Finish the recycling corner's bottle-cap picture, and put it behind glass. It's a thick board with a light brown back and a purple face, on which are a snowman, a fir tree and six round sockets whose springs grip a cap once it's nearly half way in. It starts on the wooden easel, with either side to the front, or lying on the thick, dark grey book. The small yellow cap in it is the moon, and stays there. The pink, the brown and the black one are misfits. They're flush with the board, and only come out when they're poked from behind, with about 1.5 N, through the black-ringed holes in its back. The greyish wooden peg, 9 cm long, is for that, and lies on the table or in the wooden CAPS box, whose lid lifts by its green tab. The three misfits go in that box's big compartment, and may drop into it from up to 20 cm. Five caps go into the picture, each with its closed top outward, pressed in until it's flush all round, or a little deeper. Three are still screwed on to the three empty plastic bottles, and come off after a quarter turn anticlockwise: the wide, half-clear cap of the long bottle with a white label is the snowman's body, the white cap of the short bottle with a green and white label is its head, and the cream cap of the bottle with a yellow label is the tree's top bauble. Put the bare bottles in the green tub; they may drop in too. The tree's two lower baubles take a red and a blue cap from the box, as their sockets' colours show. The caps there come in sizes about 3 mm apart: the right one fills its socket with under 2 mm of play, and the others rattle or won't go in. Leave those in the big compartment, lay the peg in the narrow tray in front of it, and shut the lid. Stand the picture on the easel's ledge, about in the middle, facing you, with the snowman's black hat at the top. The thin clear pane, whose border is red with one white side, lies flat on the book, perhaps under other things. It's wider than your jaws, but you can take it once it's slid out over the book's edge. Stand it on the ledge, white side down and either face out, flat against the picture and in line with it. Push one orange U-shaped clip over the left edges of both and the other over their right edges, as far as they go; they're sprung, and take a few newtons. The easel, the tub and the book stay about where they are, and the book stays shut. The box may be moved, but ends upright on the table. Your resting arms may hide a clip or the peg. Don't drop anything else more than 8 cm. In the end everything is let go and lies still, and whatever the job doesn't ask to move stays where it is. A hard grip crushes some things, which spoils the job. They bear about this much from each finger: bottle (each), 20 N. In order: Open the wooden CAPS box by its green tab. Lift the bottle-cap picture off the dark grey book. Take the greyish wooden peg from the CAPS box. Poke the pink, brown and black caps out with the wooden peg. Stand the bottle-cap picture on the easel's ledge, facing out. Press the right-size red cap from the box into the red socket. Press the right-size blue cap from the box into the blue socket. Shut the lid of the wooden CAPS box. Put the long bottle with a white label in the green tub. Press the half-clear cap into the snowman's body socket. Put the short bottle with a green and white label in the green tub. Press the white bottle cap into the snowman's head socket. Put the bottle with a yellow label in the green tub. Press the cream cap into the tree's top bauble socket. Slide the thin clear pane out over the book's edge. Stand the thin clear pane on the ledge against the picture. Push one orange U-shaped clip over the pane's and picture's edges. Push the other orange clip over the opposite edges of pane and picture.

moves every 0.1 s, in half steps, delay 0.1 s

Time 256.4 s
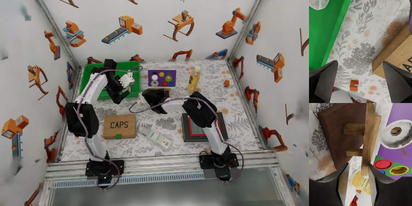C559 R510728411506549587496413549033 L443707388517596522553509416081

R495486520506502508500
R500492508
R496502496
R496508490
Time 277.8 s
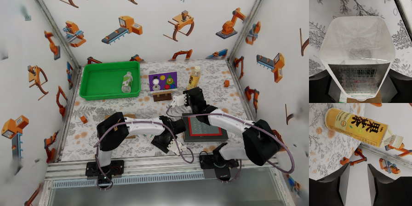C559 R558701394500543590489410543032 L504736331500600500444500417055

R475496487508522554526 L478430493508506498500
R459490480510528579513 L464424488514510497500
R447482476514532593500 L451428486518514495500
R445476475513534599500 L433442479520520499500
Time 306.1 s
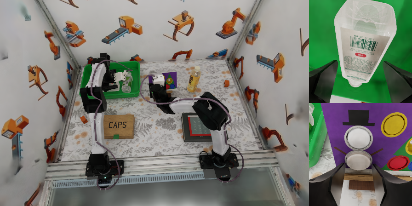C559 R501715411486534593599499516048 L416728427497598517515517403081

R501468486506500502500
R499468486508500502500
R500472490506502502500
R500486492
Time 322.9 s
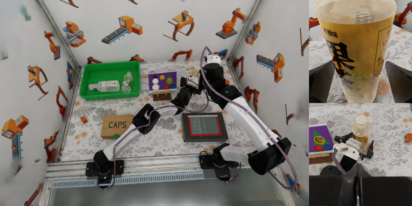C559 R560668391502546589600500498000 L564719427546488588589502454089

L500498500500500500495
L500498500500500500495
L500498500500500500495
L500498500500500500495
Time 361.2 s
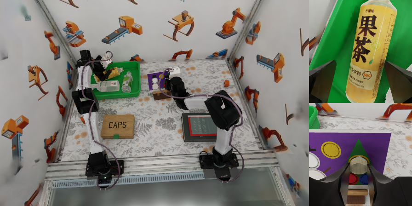C559 R521706422482522596598499519030 L410724453537571560557534425087

R504520494492500496500
R504520494492500496500
R504520494492500496500
R504520494492500496500
R504520494492500496500
R504518494492500496500
R504518494492500496500
R504520494492500496500
R504518494494500496500
R504518494492500496500
R506522496490500502500
R506526496488500505500
R504526496486498499500
R502528494484496491500
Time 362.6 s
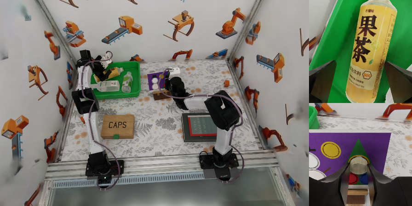C559 R521706422482522596598499519030 L410724453537571560557534425087

R500526494485496485500
R504524494485496481500
R506522496484498489500
R508522498484498497500
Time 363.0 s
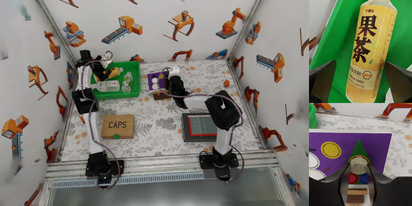C559 R521706422483525595598497519030 L410724453537571560557534425087

R508520496484500505500
R506520496481502511500
R502514496484500503500
R500510498486496491500
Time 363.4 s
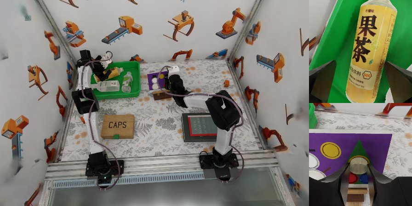C559 R521706422483528595598497518030 L410724453537571560557534425087

R500506500488496495500
R500502502490498502500
R502504502492498504500
R500502500494498504500
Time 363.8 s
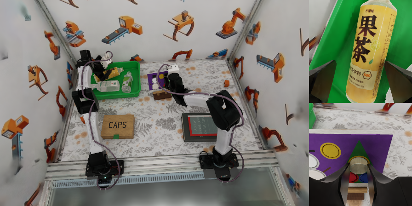C559 R521706423484531594598496518030 L410724453537571560557534425087

R500502500494498504500
R502502502494498504500
R500500500498498502500
R498498500500500500500
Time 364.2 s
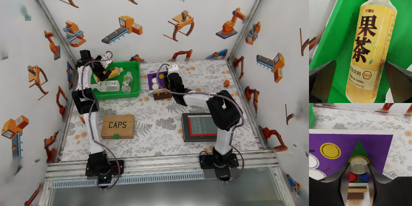C559 R521706423484532593598496518030 L410724453537571560557534425087

R498496498
R500494500
R502490498
R502488498
R502482494
R504478490
R505470484
R505462478
R505464482
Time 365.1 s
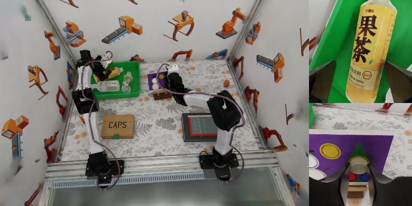C559 R521706422484533593598495518030 L410724453537571560557534425087

R503466488
R502470494506500504500
R502470496506500506500
R500470496506500506500
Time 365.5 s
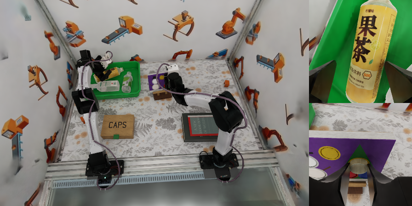C559 R521705420485535592598494519030 L410724453537571560557534425087

R500470498506500506500
R500472500506500506500
R500472502506502506500
R500474506506502506500
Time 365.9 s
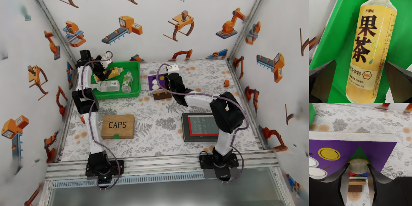C559 R521705419484535592598494519030 L410724453537571560557534425087

R500474508508502506500
R498474510508502506500
R487446523517502515500
R483436527521502517500
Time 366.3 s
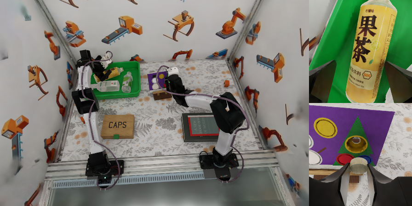C559 R524710416486543589598490520030 L410724453537571560557534425087

R500500500500500500500
hold
hold
R498494504
R498490506
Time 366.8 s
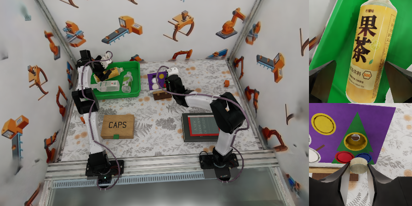C559 R524711415487545589597489520030 L410724453537571560557534425087

R496490506
R496490506
R496492506
R496490506
R511496484494500498500 L498484494
R528502465484498493500 L496466490
R556522449457492486500 L499452478
R577546437431486483500 L499438470
R598558450413488484500 L504424452502502498500
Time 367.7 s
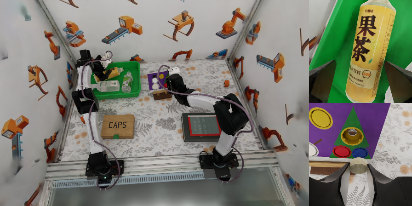C559 R528711413487552585597488522030 L410723452537571560557534425087

R604558461405490486500 L505410440
R596562468402492489500 L509402424506504498500
R590586466396490489500 L510400418510506498500
R578602458394490489500 L514410405510506500500
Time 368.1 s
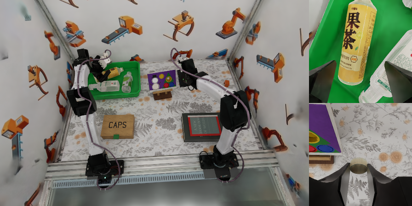C559 R545710418492576565597493521030 L413714441539573557557529423087

R570596453398492491500 L517418397512508501500
R546580448410488492500 L521436387512508501500
R527568445418486494500 L525446385512508501500
R498562456438482493500 L525464383512508501500
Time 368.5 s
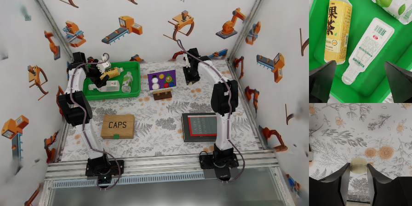C559 R556719424495594534598497521030 L417706422540573555556528422087

R479560473454480494500 L527476385512508499500
R478568463460480494500 L525488399512506499500
R478576453460482494500 L520496413510506500500
R489570445464486496500 L510492452510504500500
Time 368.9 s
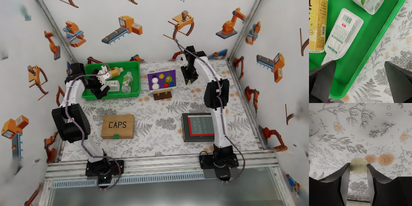C559 R554725428496597524596497527030 L422704401542573554555527421087

R494560452470490497500 L503490482510504500500
R498548458474492499500 L496488502510504500500
R498550458476492499500 L496492502510504500500
R498554458476492499500 L498492500508504500500
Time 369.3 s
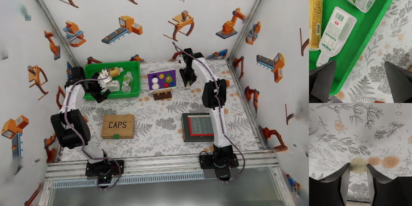C559 R553728426497598520596497529030 L423704397542572555554528421087

R498558458474492499500 L500494500506504500500
R498554462478492499500 L500490500506502500500
R496556464478492501500 L500490500
R496554462478492501500 L500492500
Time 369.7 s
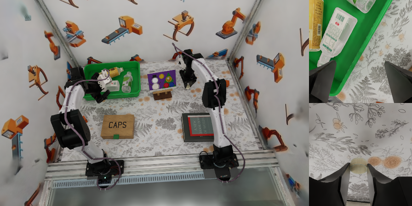C559 R553731425498598517596497529030 L423704397543571556554530421087

R496548464478492501500
R496544464480494501500
R496542464480494501500
R496542464480494501500
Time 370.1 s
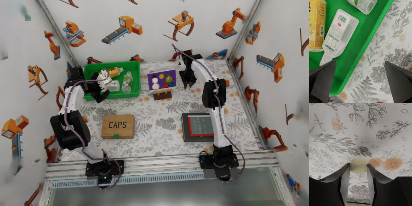C559 R553732425498599517596497529030 L423703397543570557553531421087

R496536466480494501500
R497534468482494499500
R499528474484494499500
R499518478488496499500
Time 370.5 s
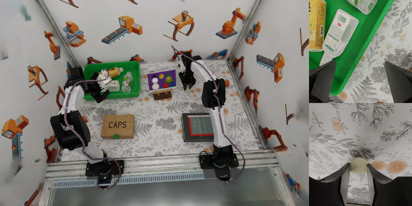C559 R553735424497599513595499531029 L423703397543570557553531421087

R501506484492498500500
R500498490
R500496492
R500496492
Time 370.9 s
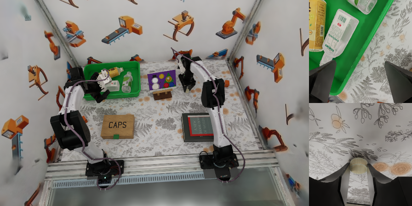C559 R552737422496599510595500532029 L423703397543570557553531421087

R500498492
R500498492
R500496492
R500496494
R500498494
R500498508
R499498516508502500500
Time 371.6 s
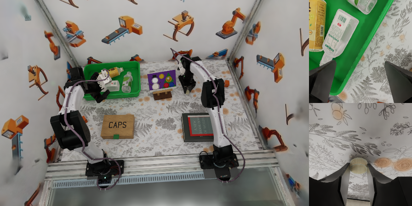C559 R553737419497600505595501533029 L423703397543570557553531421087

R499498516508502500500
R499498516508502500514
R499498516506502500509
R501498512
